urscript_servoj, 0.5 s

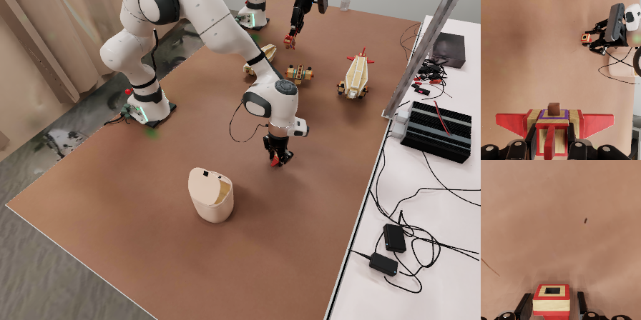R joints 4 37 -4 -107 2 144 -69, 637 -522 16, 1 -1 -100, 93 -36 2, 49. L joints -9 26 -43 -107 -42 157 -9, 479 -65 288, 3 -75 -66, 0 -66 75, 31. Camera 861 -1146 848, -33 52 -78, 87 50 -3
servoj([0.0732, 0.6467, -0.0660, -1.8637, 0.0300, 2.5132, -1.2077]) # right
rq_move(115) # right
servoj([-0.1561, 0.4465, -0.7561, -1.8746, -0.7299, 2.7437, -0.1516]) # left
rq_move(165) # left

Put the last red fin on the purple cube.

servoj([0.0709, 0.6484, -0.0625, -1.8648, 0.0393, 2.5177, -1.2041]) # right
rq_move(113) # right
rq_move(254) # left
